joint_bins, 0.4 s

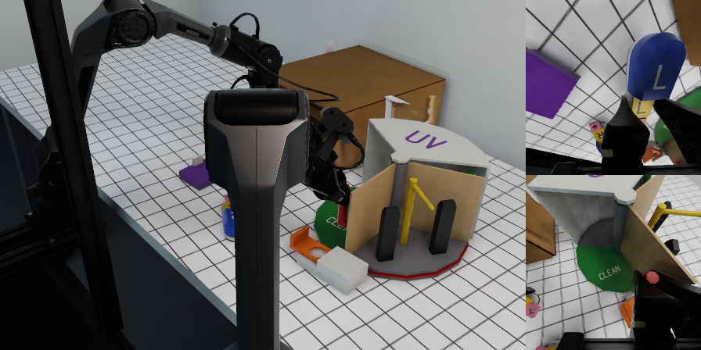R joints 54 104 -73 -48 57 98, 345 -68 121, 62 -21 -76, -32 -95 0, 15. L joints -18 116 -83 -10 59 -57, 385 175 53, 3 -13 -99, 73 -67 11, 43. Camera -207 -587 626, 51 68 -53, 80 -60 0

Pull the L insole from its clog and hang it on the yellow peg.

128 128 129 128 128 128 28 128 128 129 127 127 129 97
